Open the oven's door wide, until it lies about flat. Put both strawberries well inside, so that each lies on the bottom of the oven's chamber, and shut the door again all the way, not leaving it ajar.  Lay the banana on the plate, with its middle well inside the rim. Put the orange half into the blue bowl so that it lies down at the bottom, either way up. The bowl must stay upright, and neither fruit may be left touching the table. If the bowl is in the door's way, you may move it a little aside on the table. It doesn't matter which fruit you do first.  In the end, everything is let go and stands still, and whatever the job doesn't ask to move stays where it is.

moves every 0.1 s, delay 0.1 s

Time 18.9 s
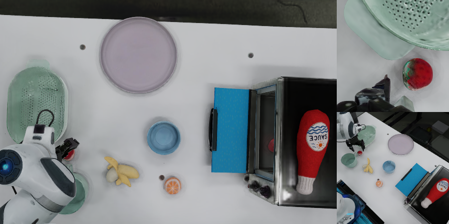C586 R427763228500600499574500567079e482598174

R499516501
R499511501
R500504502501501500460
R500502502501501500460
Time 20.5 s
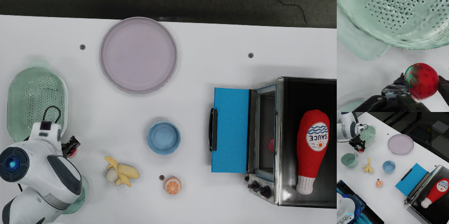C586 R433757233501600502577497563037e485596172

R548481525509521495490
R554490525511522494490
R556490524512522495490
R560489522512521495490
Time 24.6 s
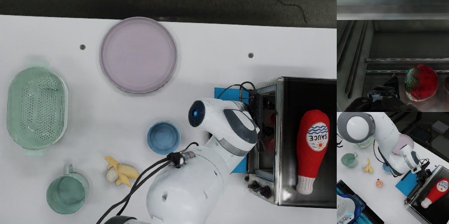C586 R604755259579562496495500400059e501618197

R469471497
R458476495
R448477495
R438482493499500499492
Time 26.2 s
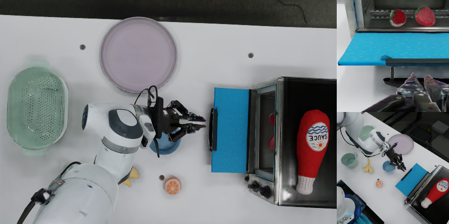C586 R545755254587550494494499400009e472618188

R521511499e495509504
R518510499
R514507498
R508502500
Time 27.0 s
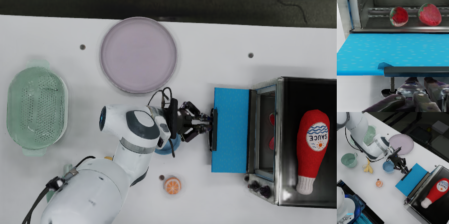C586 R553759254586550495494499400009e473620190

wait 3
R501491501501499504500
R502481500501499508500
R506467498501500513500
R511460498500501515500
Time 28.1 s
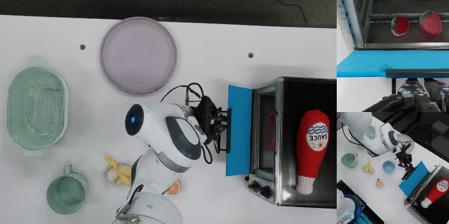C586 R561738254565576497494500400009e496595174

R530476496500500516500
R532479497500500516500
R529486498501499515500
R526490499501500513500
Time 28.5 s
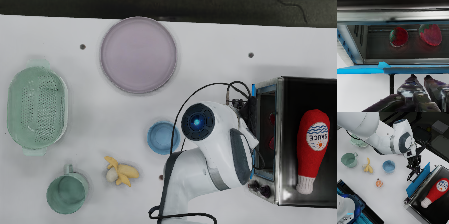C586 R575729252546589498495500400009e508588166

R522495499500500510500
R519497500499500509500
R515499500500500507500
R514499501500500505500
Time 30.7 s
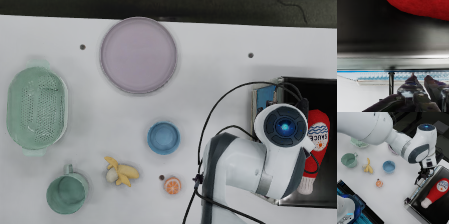C586 R586724252530595499495500400009e515587163

R484473497
R479488489498496504507
R477501484497492507507
R469514475497489511515
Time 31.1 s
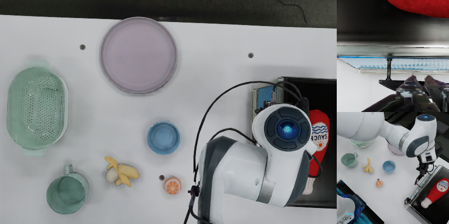C586 R579718250527596498499498400013e515584156

R461518472497486512509
R454521467496484513519
R454523465495484513512
R454521467496484514522
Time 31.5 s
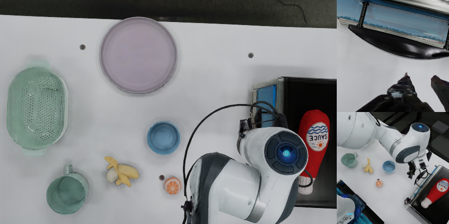C586 R561727235509599495524493403036e515582149

R453521467496484514513
R454521466496484514523
R453521467495484513515
R454520468496485514520
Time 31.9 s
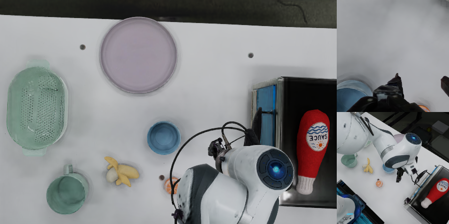C586 R542736220492599487548493413060e515581147

R454521468496484514512
R457525469496484514522
R461529471495484513514
R471530480497491508511
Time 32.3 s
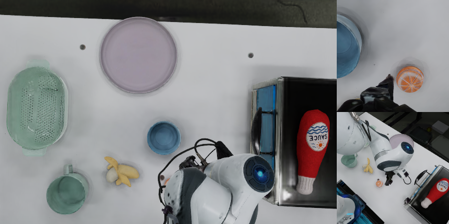C586 R524746206477595477569499427078e513582151

R480530487500498502505
R488522494
R491516495
R498507500
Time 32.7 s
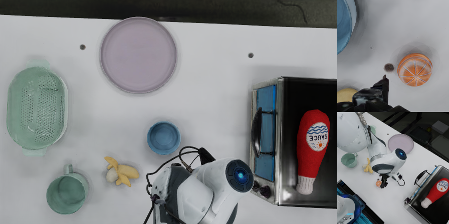C586 R518756202476594476570499429083e511585159

R500503501
hold
R499499501
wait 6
R498508498
R496517496
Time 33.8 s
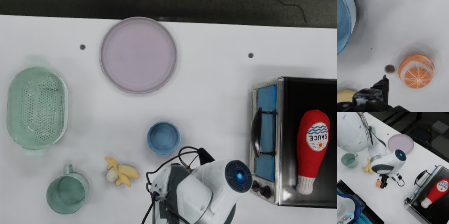C586 R518757202475594476570500429083e510586162

R495524495
R496525496
R497516499
R499511500
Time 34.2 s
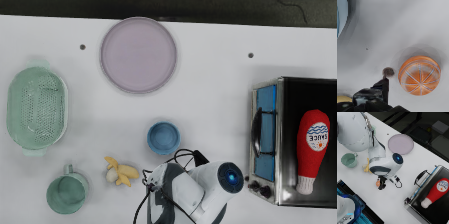C586 R516765199476594476570500429083e509589168

R500505501500500500460
R500504501500500500460
R501502501500500500460
R501501500500500500460
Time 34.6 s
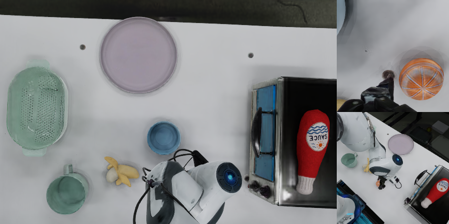C586 R515767199475594476570500429062e509590170

R501501500500500500460
R501502500500500500460
R500502500500500499460
R500502500500500499460
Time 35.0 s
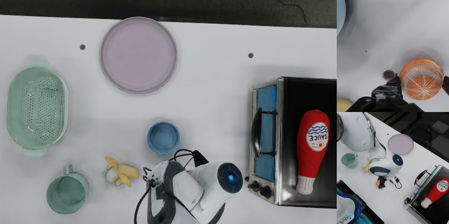C586 R516766200475594476570501428054e509590169

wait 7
R501488500
R500475501
R499459507500497500490
R498454512500493500490
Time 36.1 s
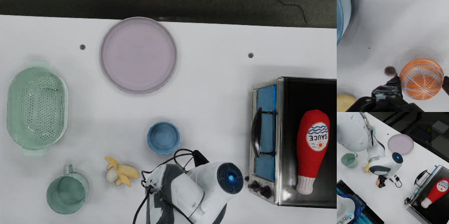C586 R515758201476594477571501430054e509587163

R497465524499487499490
R495476533499483499490
R493483547499478499490
R494482554500473499490
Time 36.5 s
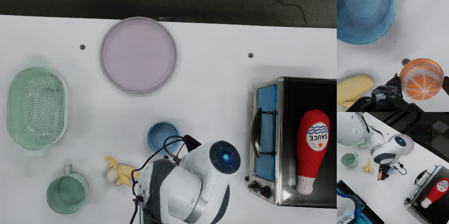C586 R513746215483595472587501450054e508585159

R493484559500474499490
R493489557500475499490
R496498549500479499490
R496500541500483499490
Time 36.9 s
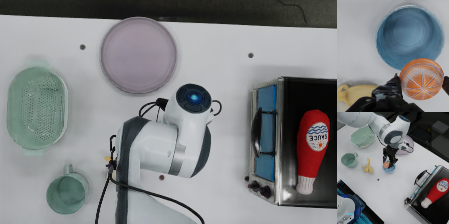C586 R509742236494595469598501482054e504590169

R498507525500488499490
R499513514500491499490
R501518502500496500490
R502517500
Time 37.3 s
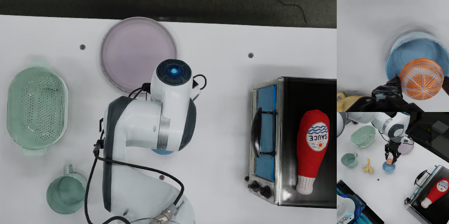C586 R507747245500595469600500499054e501596177

R502508499
hold
R500498501
R501498500
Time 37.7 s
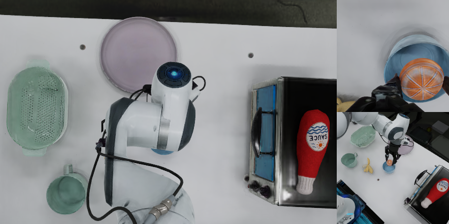C586 R508749245499595469600501498054e501598179

hold
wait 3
R501511496
R501523493
R501533491
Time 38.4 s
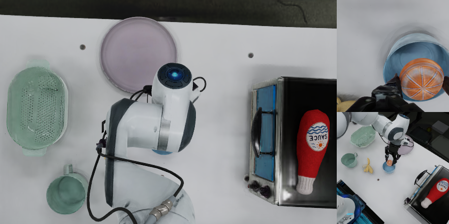C586 R508753243499595469600500498054e500598180

R500534492
R500524495
R500517497
R499508500500499500514
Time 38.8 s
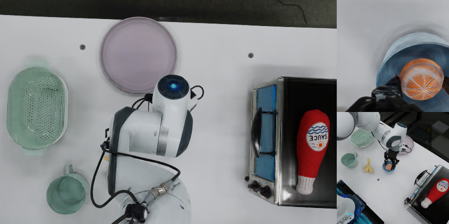C586 R509764240499595469600500498054e500602184

R499504500500499500509
R500501501500500500509
hold
hold
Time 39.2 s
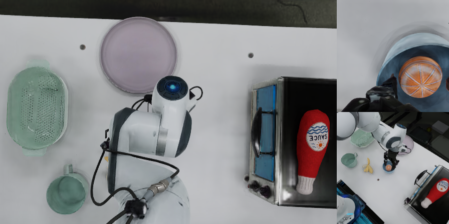C586 R509764240500595469600500498063e500603185

hold
hold
R500489504
R500477508
R498463510
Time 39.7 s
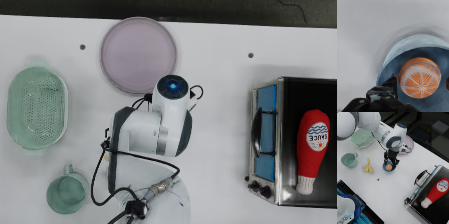C586 R509762241499595469600500499063e500602184

R497460508
R492470499499493499500
R488480493499486499500
R478491483498478498500
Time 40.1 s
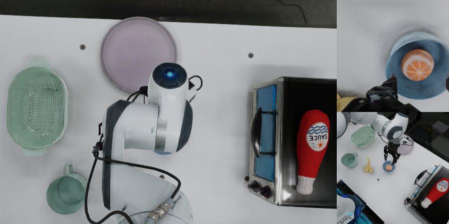C586 R505748243503595468600500509063e499596177

R473494477498473498500
R469497472497471497505
R468497472498471498505
R469498472498471498505
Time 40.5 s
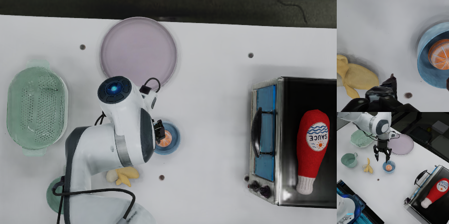C586 R492746232519593469587499550068e494592171

R470498472498471498500
R470498473498471498500
R470499474498471498500
R478503478498473498500
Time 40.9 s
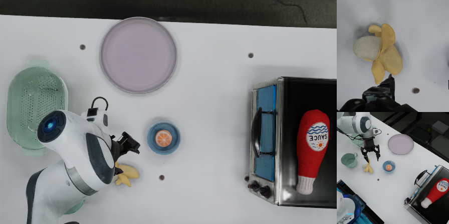C586 R479745221534591477556499583069e490590164

R485506481499475499500
R495515486499486500500
R500521486500495500500
R503521493
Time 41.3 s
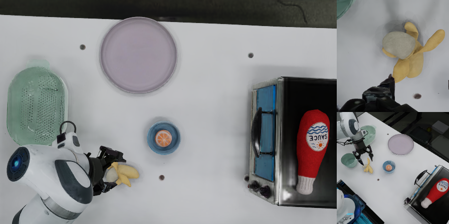C586 R475749214539591484536501593069e487589162

R504518497
R503507499
R502501500
hold
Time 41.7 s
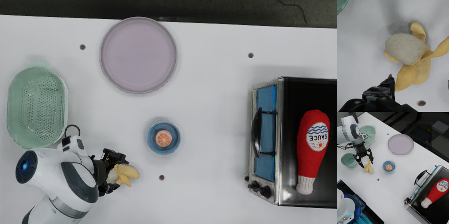C586 R476755213539591484536501593069e485591165

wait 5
R505510499
R509520498
R512530498
R512530499
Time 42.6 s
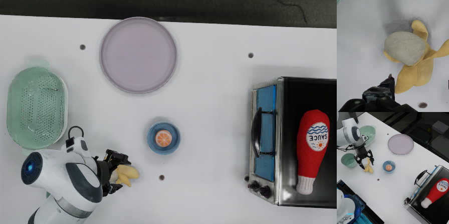C586 R478760212540590485536500593069e485592167

R509521500
R506514500
R503506501500500500460
R501503501500500500460
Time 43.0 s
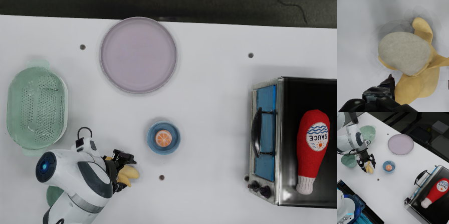C586 R482768211540591485536500593066e483596172

R500501501500500500460
R500501501500500500460
R501501501500500500460
R501501501500500500462
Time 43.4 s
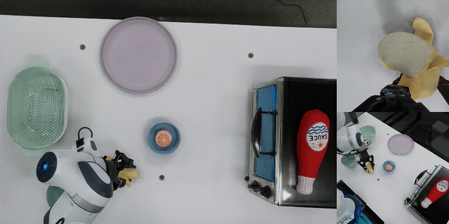C586 R482768211540591485536500593031e483597172

R500501501500500500469
R500501501500500500469
R500501501500500500469
hold
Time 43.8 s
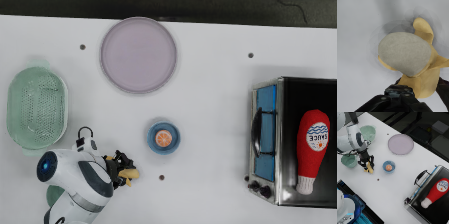C586 R482768211540591485536500593032e483596171

hold
R500486501
R500472503
R502460514500497500490
R503460522499495500490
R506474541499491500490
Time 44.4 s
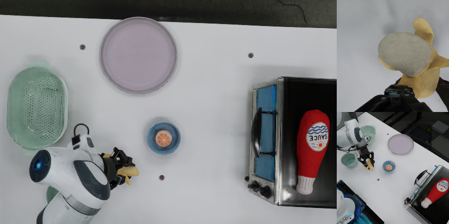C586 R482755218540591487532499595032e486592168

R506484554499488500490
R508491563500488500490
R508493562499488499490
R507493563499487499490
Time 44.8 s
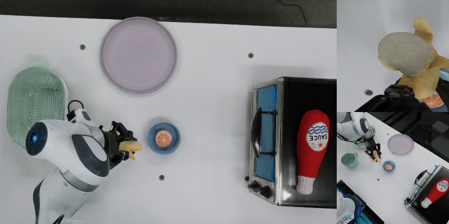C586 R485750242541591494514500599032e488595172

R506494563499488499490
R507496564500488500490
R508496564500488500490
R507498563500487500490
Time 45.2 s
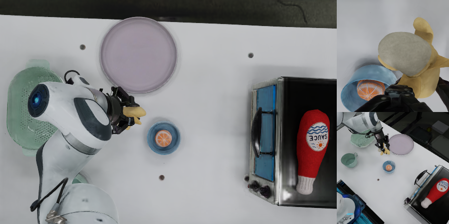C586 R488748266542591501498500600032e487602180

R506500564499486500490
R506502564499487500490
R506502565500487500490
R505502562500487499490
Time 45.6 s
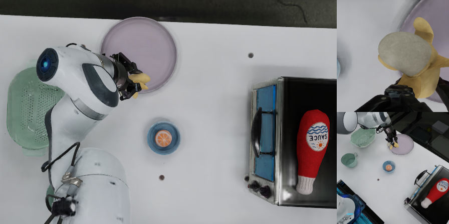C586 R492748296541591511475500597031e488615192

R504503559499488500490
R503503548499491500490
R503502538499493500490
R499501522499496500490
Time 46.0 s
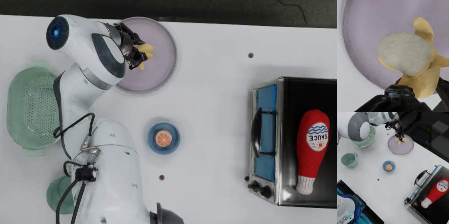C586 R494750317539590517461500592031e490628200

R498500513499498500490
R499500505
hold
R498499498
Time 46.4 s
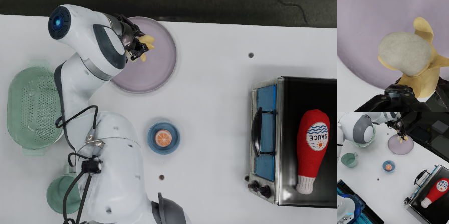C586 R494750321539590517459501591031e490633202

R497499498
R498499498
hold
hold
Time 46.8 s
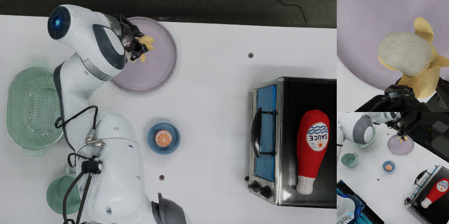C586 R494750321539590517459501591031e490633202

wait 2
R500513500
R500527500
R500536502
R501533504
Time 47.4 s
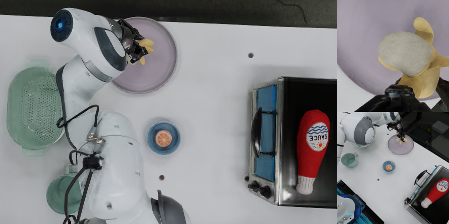C586 R493759320539591516459501591031e490637203

R501522504
R500516503
R500509503501500500528
R501504503501500500528
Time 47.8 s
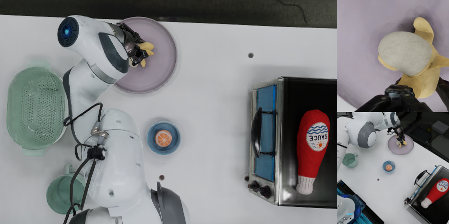C586 R493767320539591516459501591031e490643205

R501500502501500500528
R501500502501500500520
R500500501501500500512
hold
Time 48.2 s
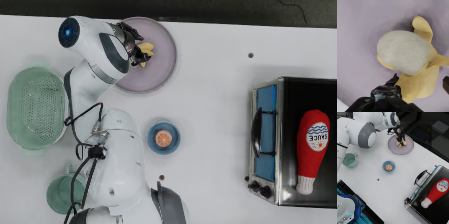C586 R493767320538591517459500591059e490643205

hold
hold
hold
R498486499
R495472498
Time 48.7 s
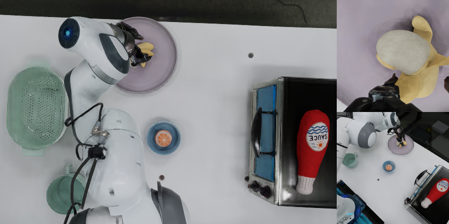C586 R494766320539591517459500591059e490641205

R491451495
R490442493
R493446494499500500518
R496455495499500500518
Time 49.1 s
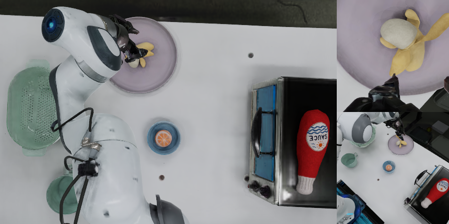C586 R490743320539590518459500591061e490629201

R498472497499500500523
R499482498499500501514
R500493499499500501506
hold
